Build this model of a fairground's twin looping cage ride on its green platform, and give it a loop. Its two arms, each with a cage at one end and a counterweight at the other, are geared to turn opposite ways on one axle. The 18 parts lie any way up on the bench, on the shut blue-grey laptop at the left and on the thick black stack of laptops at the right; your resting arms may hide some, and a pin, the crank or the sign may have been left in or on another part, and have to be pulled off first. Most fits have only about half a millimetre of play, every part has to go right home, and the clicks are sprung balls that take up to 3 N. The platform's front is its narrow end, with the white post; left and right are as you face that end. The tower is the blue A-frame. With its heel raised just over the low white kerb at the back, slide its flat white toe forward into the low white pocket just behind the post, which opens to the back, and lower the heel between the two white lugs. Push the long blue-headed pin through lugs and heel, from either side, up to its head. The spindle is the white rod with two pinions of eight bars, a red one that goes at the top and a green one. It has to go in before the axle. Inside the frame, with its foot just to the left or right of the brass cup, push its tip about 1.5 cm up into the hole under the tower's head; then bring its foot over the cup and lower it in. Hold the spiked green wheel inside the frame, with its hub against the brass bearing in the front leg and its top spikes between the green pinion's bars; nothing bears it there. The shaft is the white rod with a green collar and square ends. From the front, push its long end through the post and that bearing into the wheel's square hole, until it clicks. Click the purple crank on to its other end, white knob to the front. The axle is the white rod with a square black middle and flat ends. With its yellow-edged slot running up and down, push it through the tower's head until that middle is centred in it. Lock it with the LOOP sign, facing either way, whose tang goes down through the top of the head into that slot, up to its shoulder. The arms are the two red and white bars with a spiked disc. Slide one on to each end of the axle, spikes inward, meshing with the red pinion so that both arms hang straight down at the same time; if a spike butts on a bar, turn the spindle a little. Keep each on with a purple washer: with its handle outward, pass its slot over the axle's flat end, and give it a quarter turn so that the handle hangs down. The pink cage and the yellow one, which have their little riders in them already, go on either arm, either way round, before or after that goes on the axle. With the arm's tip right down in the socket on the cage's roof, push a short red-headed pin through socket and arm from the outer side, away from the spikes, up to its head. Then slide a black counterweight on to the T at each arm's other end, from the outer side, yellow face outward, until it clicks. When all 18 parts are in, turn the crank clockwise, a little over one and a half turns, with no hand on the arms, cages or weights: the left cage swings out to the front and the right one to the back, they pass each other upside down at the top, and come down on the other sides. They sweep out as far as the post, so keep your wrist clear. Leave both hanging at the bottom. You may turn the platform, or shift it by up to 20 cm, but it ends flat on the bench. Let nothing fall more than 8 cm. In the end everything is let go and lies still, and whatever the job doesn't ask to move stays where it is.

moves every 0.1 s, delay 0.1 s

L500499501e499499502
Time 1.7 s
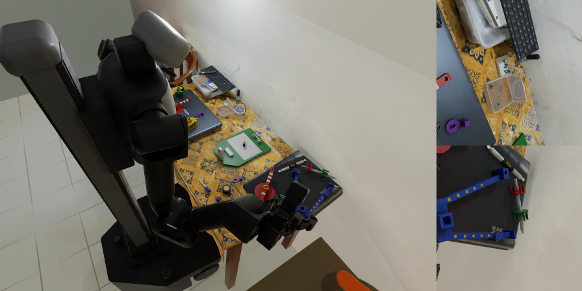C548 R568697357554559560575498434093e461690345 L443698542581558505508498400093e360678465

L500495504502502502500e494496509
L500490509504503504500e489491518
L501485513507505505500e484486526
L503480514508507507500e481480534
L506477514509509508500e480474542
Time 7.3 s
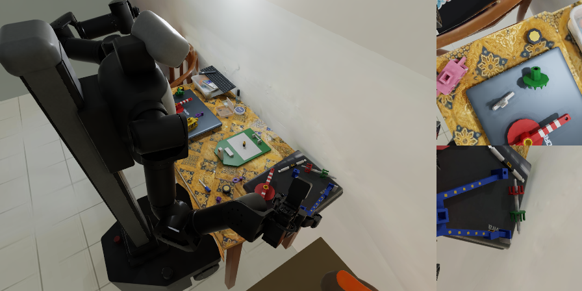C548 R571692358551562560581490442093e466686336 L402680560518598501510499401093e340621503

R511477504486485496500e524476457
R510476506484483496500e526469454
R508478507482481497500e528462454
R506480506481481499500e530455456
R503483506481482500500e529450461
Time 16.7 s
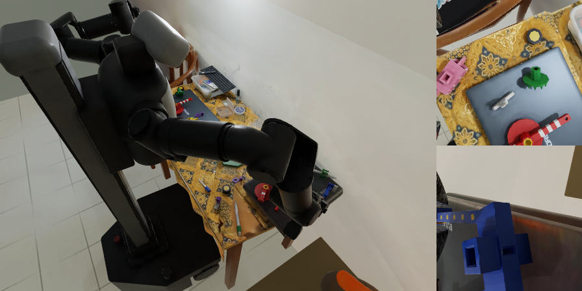C548 R597722377549572549428501570024e524601332 L402680560518598501510499401093e340621503

R503504502
R503504502
R502504502
R502504503
R502504503
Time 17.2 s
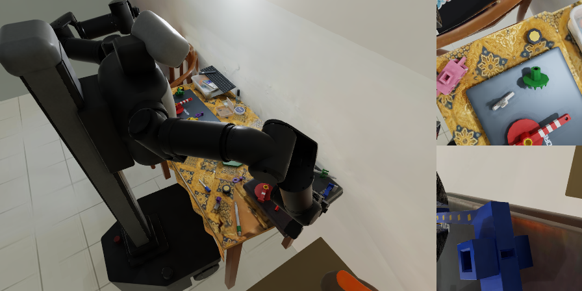C548 R599724378549572549428501570024e525603333 L402680560518598501510499401093e340621503

R502504503
R502505502
R502505502
R502504502
R501502502
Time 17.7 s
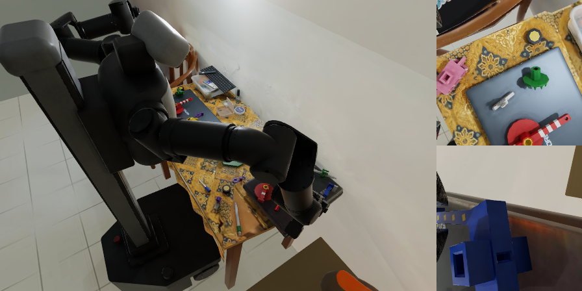C548 R600726379549572549428501570024e526604334 L402680560518598501510499401093e340621503

hold
hold
hold
R500500500500500500476
R500500500500500500476
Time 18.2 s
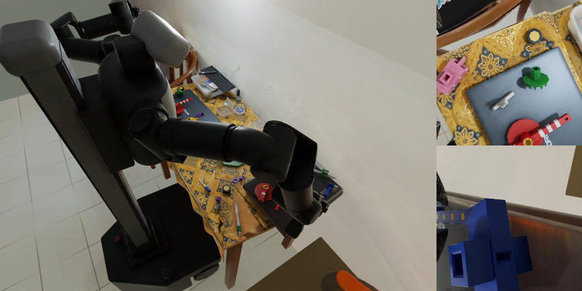C548 R600726379549572549428501570016e526604334 L402680560518598501510499401093e340621503

R500500500500500500484
R500500500500500500489
R500500500500500500489
R500500500500500500489
R500476500
R500452500
R505435502
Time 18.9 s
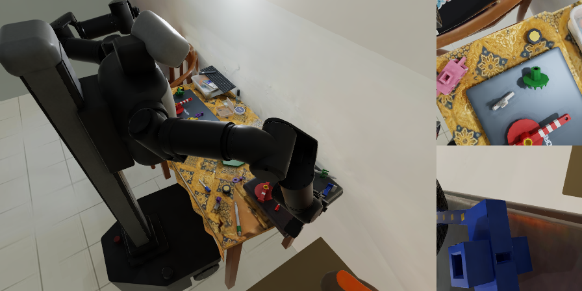C548 R599719378548574548428501570012e524599333 L402680560518598501510499401093e340621503

R505434502
R504460501
R504483502
R499500500
hold
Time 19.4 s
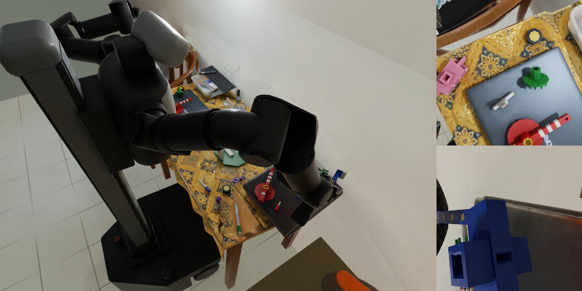C548 R600702379549573549428501570012e518586331 L402680560518598501510499401093e340622502

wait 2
L502503497499500499500e500504499
L509512487497501496500e499514496
L520524473494503492500e499528491
L533531460491505488500e501541488
L547533450488508485500e506551488
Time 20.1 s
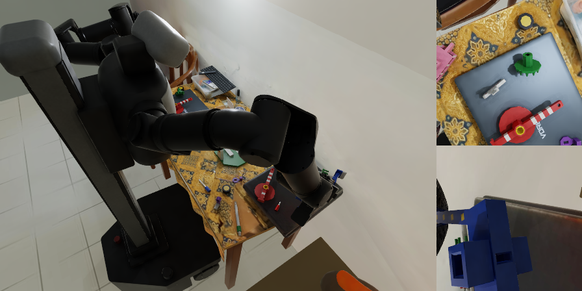C548 R600702379549572549428501570012e518586331 L409688550527596493506491401093e341632500

L559529444488510482500e512555489
L566520442489512481500e518555490
L563510446491512482500e521548492
L554503455493510485500e520538495
L534499471496507491500e514523498
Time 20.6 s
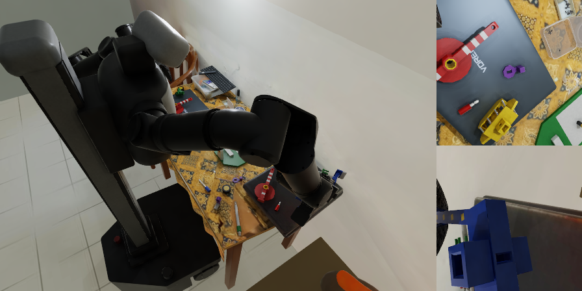C548 R600702379549572549428501570012e518586331 L436697527549583472485476404093e346653495

L515499487498503496500e507510500
L504500497
hold
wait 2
L502503499e501501500
L508510495498502497500e504507497
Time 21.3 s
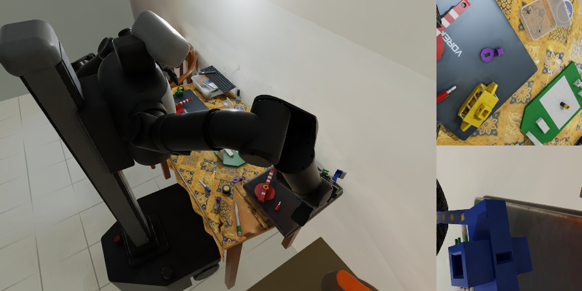C548 R600702379549572549428501570012e518586331 L442697521552579467480474405093e349659494

L518521488495504494500e508515492
L527531480492506492500e512522489
L535536470491507490500e516526487
L542537461490508487500e519528483
L547535453489508486500e522529482
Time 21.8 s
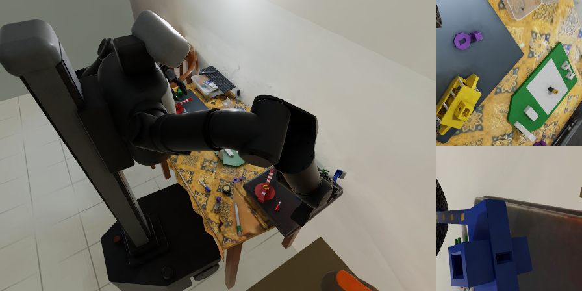C548 R600702379549572549428501570012e518586331 L457711511560565453465469412093e356668489

L550531447489508486500e524528483
L548524444490508486500e524524484
L542516447492507487500e522520485
L533510456494506490500e518515488
L520505472496504495500e512509494
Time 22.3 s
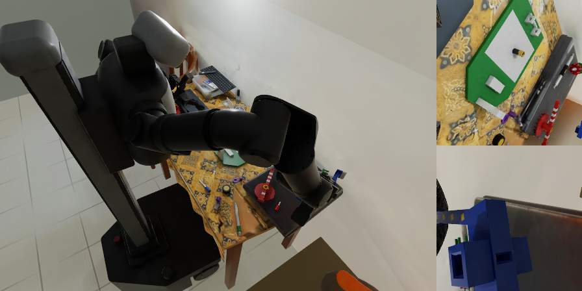C548 R600702379549572549428501570012e518586331 L479722486566542437447467422093e365679482

L508502489e505503498
L502501498
hold
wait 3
R501498498501502500490e498500497
R503494495505507500490e495501490
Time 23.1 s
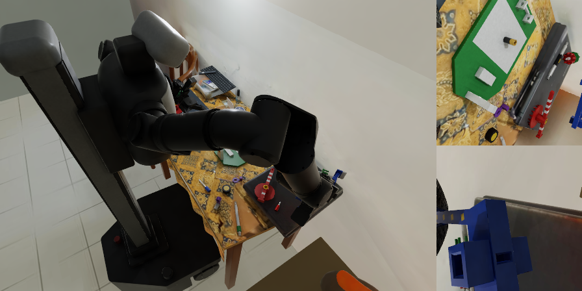C548 R600702379549572549429501570012e517587329 L481722483565540436445467423093e368681481

R505490490510514501490e490503481
R506488486514520503490e485507472
R505487486519524504490e481512465
R501489490524528506490e477519461
R494494498527529510490e475527460
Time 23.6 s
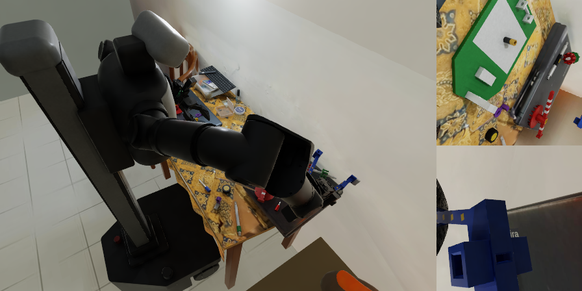C548 R603697372564562545462474589012e510593317 L481722483565540436445467423093e368681481

R486498513531528514490e475535462
R479500531534526518490e477543467
R470500552536521522490e480551474
R461494576537515524490e485557483
R453483597538508526490e491561493
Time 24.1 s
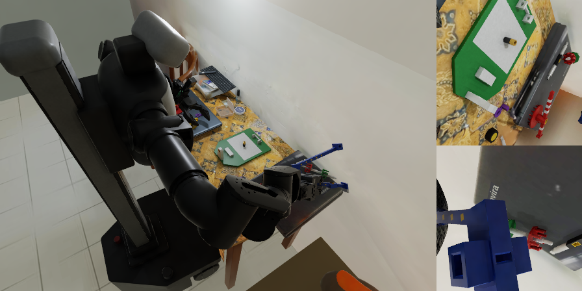C548 R590699389563558551520424562012e501614303 L481722483565541436445467423093e368681481

R444468611537501526490e497561504
R435452617535494525490e503558513
R426437614532487524490e508552521
R421428602528483521490e512545527
R421423586525481516490e514537529
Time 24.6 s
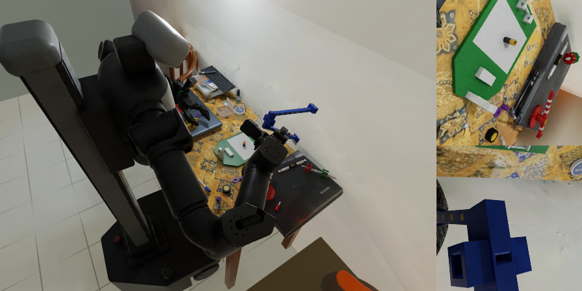C548 R559681439533544583554419522012e501640307 L481722483565541436445467423093e368681481

R424426567521481513490e514529529
R433437548516483510490e513522526
R448451531511486506490e510515521
R468470517506491503490e506508513
R488486507503497501490e503503505
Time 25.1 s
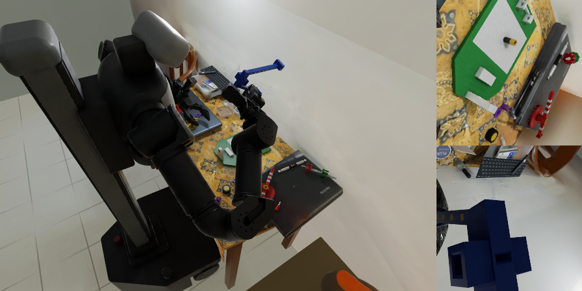C548 R525650466498521598565426517012e506653319 L481722483565541436445467423093e368681481

R497496502
hold
hold
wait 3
R503506501498500501490e501501502
R510524503493500506490e505503508
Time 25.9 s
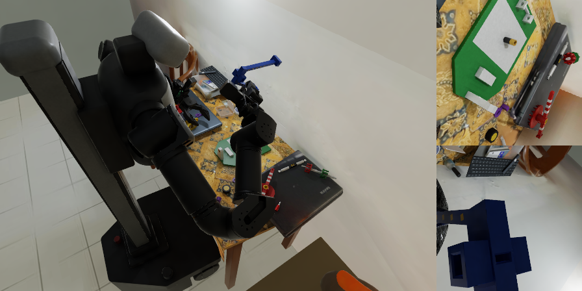C548 R524650467498521598565426517012e508654322 L481722483565541436445467423093e368681481

R518548506487500513490e509505516
R519568508481500519490e514507524
R513581507476498523490e517506531
R503584503474496525490e519503536
R494581497473495526490e520500538
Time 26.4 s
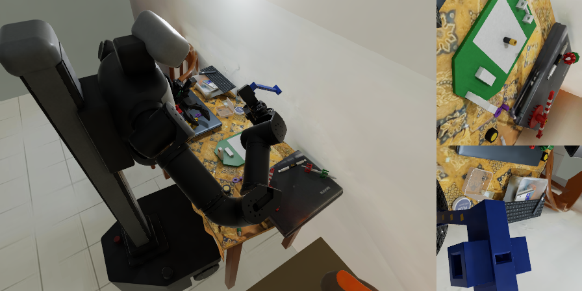C548 R530685469482551584584464540012e514655333 L481722483565541436445467423093e368681481

R486571491472495525490e520496539
R484557487474495522490e518493537
R485539487478495519490e515491533
R491526487483497514490e512491526
R496513492490498508490e507494515
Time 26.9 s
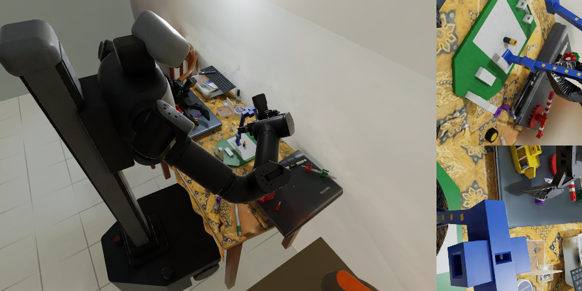C548 R521712463452569555584517552012e521654348 L481722483565541436445467423093e368681481

R499505497496499503490e503497506
hold
hold
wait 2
R501503500
R501507500
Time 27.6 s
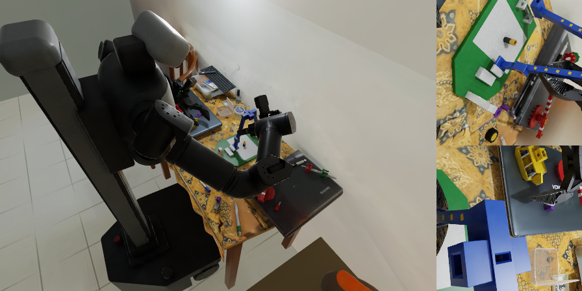C548 R521713462450569552583521552012e522653352 L481722483565541436445467423093e368681481

R501511499
R500512499
R500511499
R499508499
R497505498
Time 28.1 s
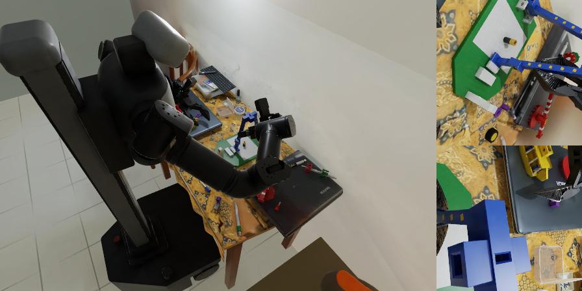C548 R522718462450569552583521552012e522654352 L481722483565541436445467423093e368681481

R495503497
R494501496
R494501496
R494501496
R495500497
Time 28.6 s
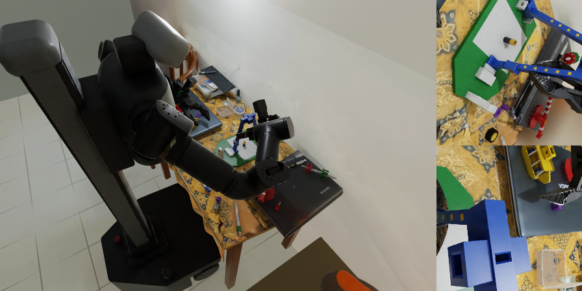C548 R520719461450569552583521552012e521654351 L481722483565541436445467423093e368681481

R495500497
R495500497
R495500496
R495500496
R495500497
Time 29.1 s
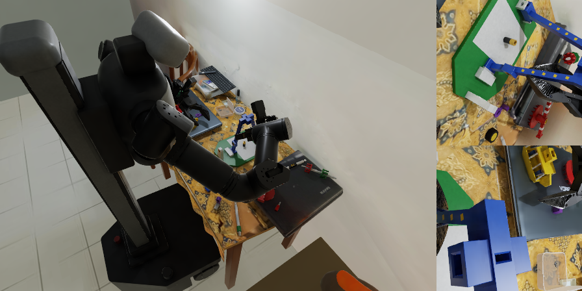C548 R518718460451570552583520552012e521655349 L481722483565541436445467423093e368681481

R495500497
R496500497
R497502498499500503490
R499503499499500504490
R501503501498500504490
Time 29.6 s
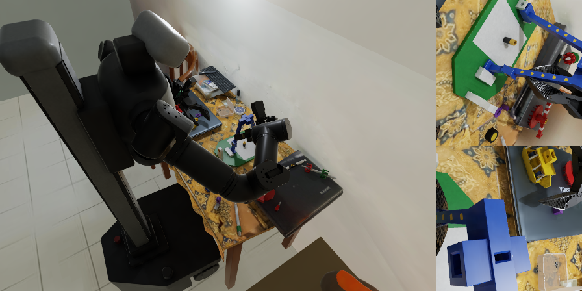C548 R518719459449569552583523551012e521655349 L481722483565541436445467423093e368681481

R501502501
hold
hold
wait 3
R499501500500500500519
R499501500500500500519
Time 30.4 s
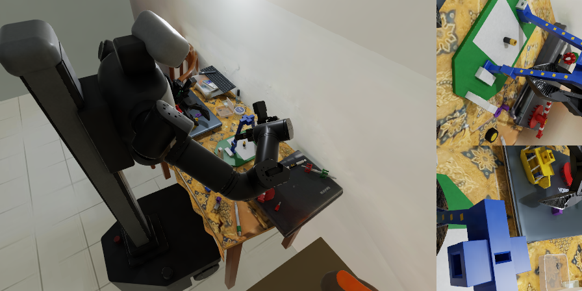C548 R518719460448568551582525551012e521655351 L481722483565541436445467423093e368681481

R500501499500500500516
R500501499500500500507
hold
hold
hold
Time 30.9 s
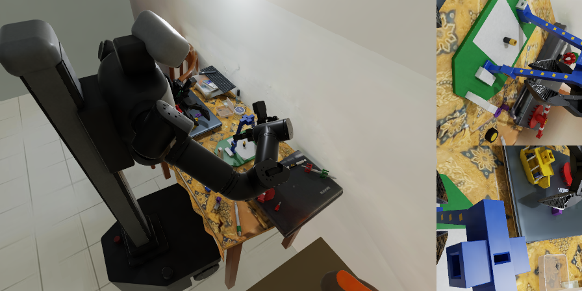C548 R518719460448568551582525551029e521653349 L481722483565541436445467423093e368681481

hold
R513484487
R525467476
R536457472
R534456473
R521473484
R508490497
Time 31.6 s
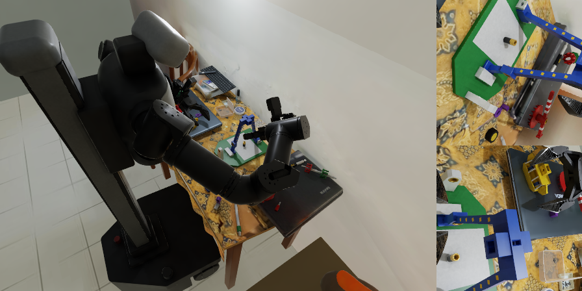C548 R531703448448569551583525550029e523647342 L481722483565541436445467423093e368681481

R498498501
R499499501
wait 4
R495505493499499499500e498500494
R483519475498497497500e491500477
R467534455496496495500e483499460
R453539444495494496500e478496452
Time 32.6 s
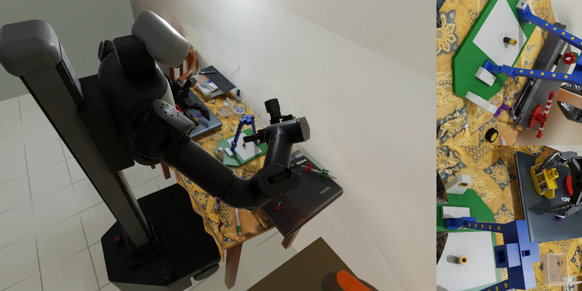C548 R525710439450572548582522553029e521645335 L481722483565541436445467423093e368681481

R449530448496493497500e478493457
R462519464498495499500e484493471
R481507484e493496487
R495502496
hold
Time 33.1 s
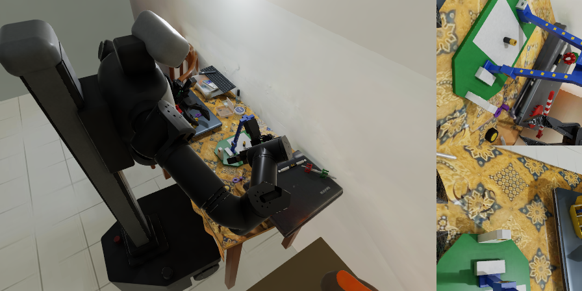C548 R510718424448575542579522558029e513643320 L481722483565541436445467423093e368681481

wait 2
R497508493499501497500e496499494
R487527474497501492500e486496480
R471542453495501487500e474489465
R454542442495499486500e467480458
R443528444497497487500e468472461
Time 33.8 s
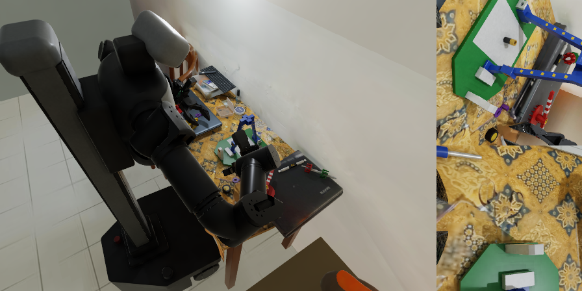C548 R502732409465585539582509556029e507639312 L481722483565541436445467423093e368681481

R446512457500496490500e474469470
R460502474501497495500e484477482
R481500488e494490493
R495500497
hold
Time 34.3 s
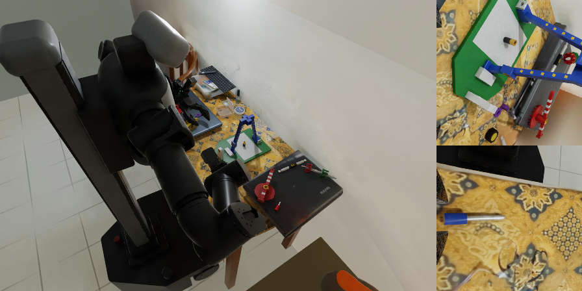C548 R487735397472588538581500559029e498630302 L481722483565541436445467423093e368681481

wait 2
R500503502498498498500
R499505503497497498500
R496504506498497499500
R498505504
R497505504
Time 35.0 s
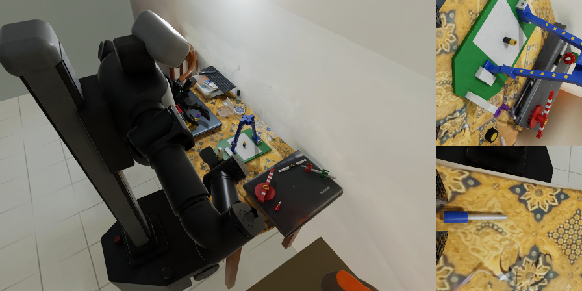C548 R487737399473590535579500561029e499634303 L481722483565541436445467423093e368681481

R498505502
R498505500
R498505500
R498505501
R498505501
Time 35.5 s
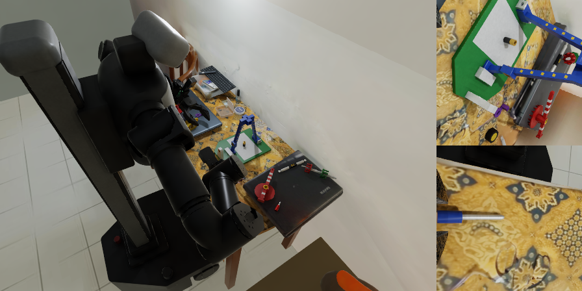C548 R486739400473590535579500561029e499637304 L481722483565541436445467423093e368681481

R498505501
R499506501
R499506501
R498505500
R498505500
